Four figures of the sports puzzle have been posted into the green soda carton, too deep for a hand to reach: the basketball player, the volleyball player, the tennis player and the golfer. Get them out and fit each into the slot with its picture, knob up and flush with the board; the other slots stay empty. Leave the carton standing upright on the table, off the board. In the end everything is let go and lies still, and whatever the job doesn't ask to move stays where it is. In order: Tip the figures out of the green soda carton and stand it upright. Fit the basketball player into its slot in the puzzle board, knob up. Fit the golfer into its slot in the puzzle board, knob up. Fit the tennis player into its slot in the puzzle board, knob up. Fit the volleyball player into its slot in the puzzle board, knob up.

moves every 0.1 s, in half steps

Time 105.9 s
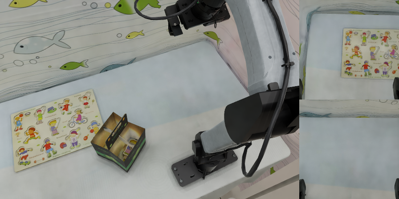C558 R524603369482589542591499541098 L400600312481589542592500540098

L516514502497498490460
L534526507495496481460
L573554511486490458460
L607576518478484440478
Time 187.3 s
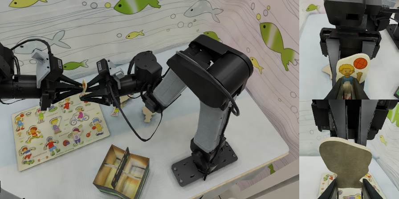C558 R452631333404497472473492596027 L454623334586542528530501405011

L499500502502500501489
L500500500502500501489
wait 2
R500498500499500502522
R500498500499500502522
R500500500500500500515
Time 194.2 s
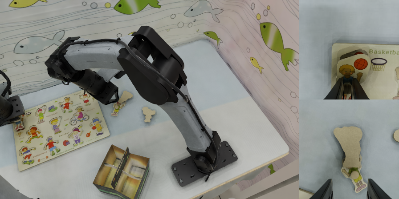C558 R470665353533592521575487435039 L389670336488598518589503545011

L504506495
L503502499
hold
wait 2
R507512503497500503500 L502502501500502500514
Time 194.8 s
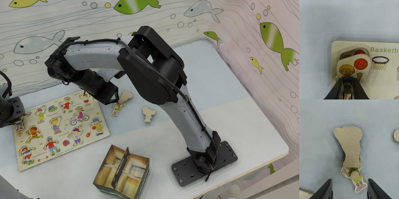C558 R470665353533592521575487435039 L390671335488598517589503545012

R514524508494500504500 L503504499
R524538509490498505500 L503504499499502497508
R534544511489498502500 L503504499
R534538513491500501500
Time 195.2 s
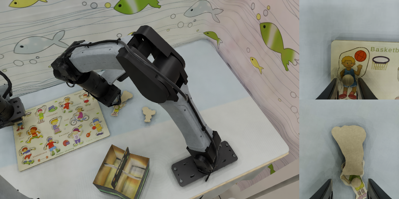C558 R471671354532593518576486436039 L390671335488598517589503545021

R528528511493500502500 L502504501
R521522506 L500488504502502501504
R520520504 L499472508507502503500
R518514503 L496456509511502504500
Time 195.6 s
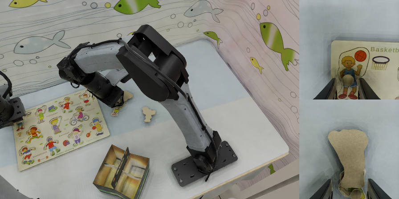C558 R473674355531594517576486437039 L390671335488598518589503545025

R517508505 L495440513514502508500
R515504506 L496446511514502508500
R515504506 L496460509509502504500
R513504505 L500476506
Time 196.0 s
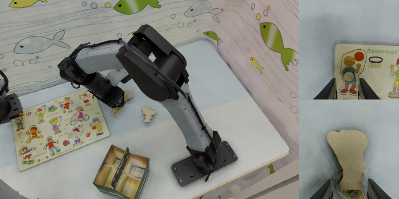C558 R473674355531594516576485437039 L389666336485596522589503545025

R514504503 L500482506
R511500504 L500480506
R506496502 L500480506
R499494502 L497480507
